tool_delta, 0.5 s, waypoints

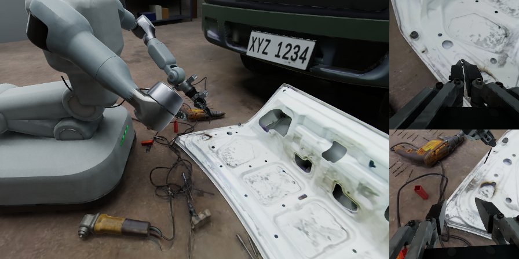R -66 623 966, 37 72 59, 84 0 -54, 45. L 92 650 1048, 66 70 -29, -41 1 -91, 4. Camera 829, 0 58 81, 100 0 0

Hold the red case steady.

R473392566504517497499 L412499400501509498496
